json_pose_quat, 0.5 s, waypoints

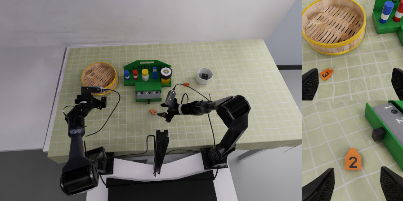R 256 -32 54, 29 74 -61, 93 -37 1, 55. L 277 304 188, 74 -10 -67, -14 -99 -1, 88. Camera -196 48 991, 48 -2 -88, -5 -100 0
{"right": {"position": [0.256, -0.032, 0.054], "rotation": [0.247, -0.740, -0.506, -0.367], "gripper": 0.055}, "left": {"position": [0.277, 0.304, 0.188], "rotation": [0.026, 0.911, -0.066, 0.407], "gripper": 0.088}}

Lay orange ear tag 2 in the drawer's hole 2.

{"right": {"position": [0.267, 0.009, 0.021], "rotation": [0.254, -0.738, -0.505, -0.368], "gripper": 0.056}}
